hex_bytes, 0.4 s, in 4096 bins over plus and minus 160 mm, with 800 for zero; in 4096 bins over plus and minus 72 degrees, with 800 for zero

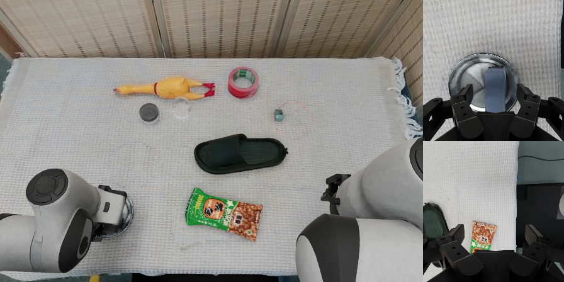R 230 592 99, 1 100 1, -5 1 -100, 85. L -282 820 148, 0 100 2, -13 2 -99, 62. Camera 893, 0 91 42, 100 0 0

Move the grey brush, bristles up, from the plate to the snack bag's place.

80080080080080080000380480A872800800800454
